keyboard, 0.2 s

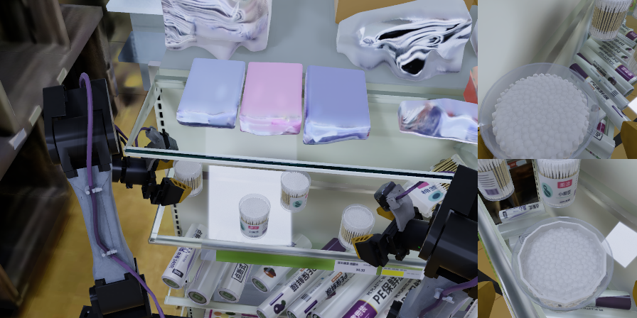R 259 777 573, -65 50 57, 66 0 75, 91. L -125 789 720, 89 40 24, 28 -5 -96, 83. Camera 846, 0 71 70, 100 0 0

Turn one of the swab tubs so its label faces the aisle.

R> a6 f2 w5 L> d6 f2 w2
